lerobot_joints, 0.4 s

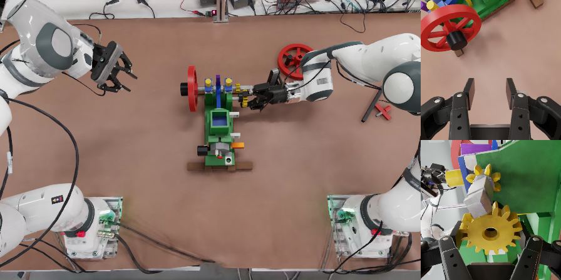R joints 8 43 13 -117 94 98 -62, 438 -81 131, -19 98 5, -14 3 -99, 69. L joints 16 -21 -28 -139 -41 118 131, 423 320 300, -1 -42 -91, -86 47 -21, 43. Camera -47 30 1042, 33 2 -94, -1 -100 -3
{"right_j1.pos": 7.9, "right_j2.pos": 42.9, "right_j3.pos": 12.7, "right_j4.pos": -116.8, "right_j5.pos": 94.3, "right_j6.pos": 97.5, "right_j7.pos": -61.5, "right_grip.pos": 78, "left_j1.pos": 16.3, "left_j2.pos": -21.3, "left_j3.pos": -27.7, "left_j4.pos": -138.8, "left_j5.pos": -40.8, "left_j6.pos": 117.8, "left_j7.pos": 130.8, "left_grip.pos": 49}

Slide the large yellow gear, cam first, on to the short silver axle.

{"right_j1.pos": 8.7, "right_j2.pos": 43.2, "right_j3.pos": 13.3, "right_j4.pos": -116.1, "right_j5.pos": 95.1, "right_j6.pos": 98.5, "right_j7.pos": -60.9, "right_grip.pos": 32, "left_j1.pos": 16.3, "left_j2.pos": -21.3, "left_j3.pos": -27.7, "left_j4.pos": -138.8, "left_j5.pos": -40.8, "left_j6.pos": 117.8, "left_j7.pos": 130.8, "left_grip.pos": 49}
